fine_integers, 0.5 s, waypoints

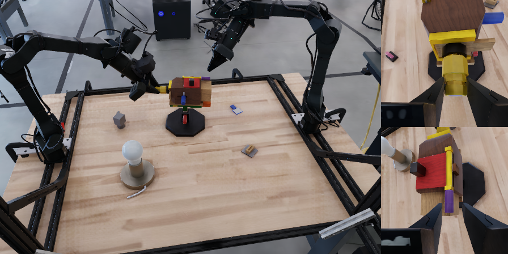R 154 -101 227, -24 60 -77, 91 -15 -40, 22. L 146 96 164, -5 -70 -71, -97 20 -13, 23. Camera -659 95 726, 72 -11 -69, -15 -99 0
15396,-10062,22718,-19672,-14738,-2320,2198,14611,9621,16358,15367,-19883,7694,2293

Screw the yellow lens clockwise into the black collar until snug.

15404,-10065,22706,-19702,-14724,-2307,2202,14642,9509,16338,14280,-21979,11906,2156
